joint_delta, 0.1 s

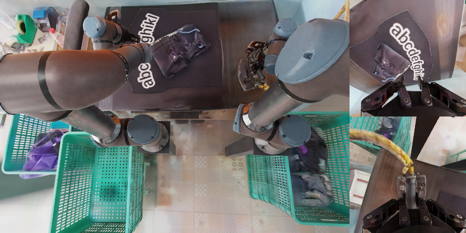R joints 73 -87 144 -146 -90 -35, 361 -254 125, 0 0 -100, -31 95 0, 31. L joints 94 -86 136 -169 -103 23, 488 386 241, 49 -19 -85, 37 93 0, 44. Camera -134 98 1036, 25 8 -96, 2 -100 -8

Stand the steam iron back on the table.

R500504502497500500470 L500500500500500500499
